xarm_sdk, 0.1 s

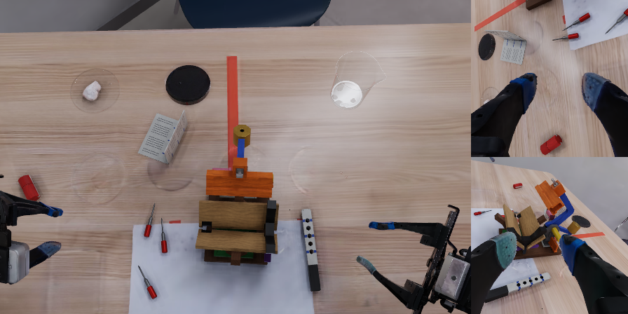R 225 -173 186, 44 90 -7, 88 -41 25, 40. L 264 247 144, 25 -73 -64, -85 14 -50, 41. Camera 125 2 814, 33 -1 -94, -3 -100 0
right.set_servo_cartesian([225.2, -172.7, 186.2, 106.2, -74.7, 138.4])
right.set_gripper_position(358)
left.set_servo_cartesian([264.1, 247.4, 143.6, -142.0, -35.8, -123.9])
left.set_gripper_position(369)

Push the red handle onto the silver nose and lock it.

right.set_servo_cartesian([213.6, -196.6, 185.7, 108.2, -80.3, 135.3])
right.set_gripper_position(355)
left.set_servo_cartesian([275.3, 255.9, 135.9, -145.1, -27.3, -125.4])
left.set_gripper_position(327)
